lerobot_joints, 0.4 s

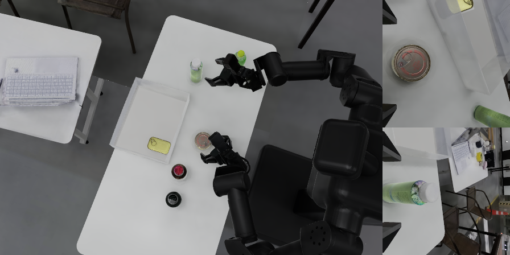R joints -2 -41 14 -113 -60 31 -42, 531 -309 170, 86 -14 -50, -16 -99 -1, 88. L joints -29 29 -61 -105 69 43 45, 431 -18 72, 58 -32 -75, -48 -87 0, 106. Camera 410 282 1540, 8 -23 -97, -94 -33 0
{"right_j1.pos": -1.9, "right_j2.pos": -40.5, "right_j3.pos": 14.3, "right_j4.pos": -112.6, "right_j5.pos": -59.6, "right_j6.pos": 31.5, "right_j7.pos": -42.3, "right_grip.pos": 83, "left_j1.pos": -29.5, "left_j2.pos": 28.7, "left_j3.pos": -60.7, "left_j4.pos": -104.9, "left_j5.pos": 69.4, "left_j6.pos": 43.0, "left_j7.pos": 44.5, "left_grip.pos": 100}

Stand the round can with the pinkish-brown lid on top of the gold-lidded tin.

{"right_j1.pos": -1.9, "right_j2.pos": -40.5, "right_j3.pos": 14.3, "right_j4.pos": -112.6, "right_j5.pos": -59.6, "right_j6.pos": 31.5, "right_j7.pos": -42.3, "right_grip.pos": 83, "left_j1.pos": -31.1, "left_j2.pos": 24.1, "left_j3.pos": -62.9, "left_j4.pos": -94.6, "left_j5.pos": 64.4, "left_j6.pos": 39.7, "left_j7.pos": 38.5, "left_grip.pos": 100}
